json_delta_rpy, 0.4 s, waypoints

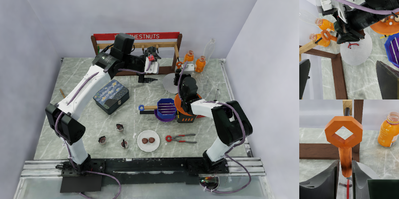R 463 -178 196, 100 5 -2, 5 -100 0, 14. L 343 -45 356, 10 -92 -37, -81 14 -57, 88. Camera -175 17 953, 52 -4 -85, -2 -100 3

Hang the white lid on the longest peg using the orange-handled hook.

{"right": {"position": {"x": 0.8, "y": 0.9, "z": 1.7}, "rotation": {"roll": -0.1, "pitch": -0.7, "yaw": 0.0}, "grip": 0.00}, "left": {"position": {"x": -0.1, "y": 0.0, "z": -1.1}, "rotation": {"roll": 0.1, "pitch": 0.1, "yaw": -0.1}}}
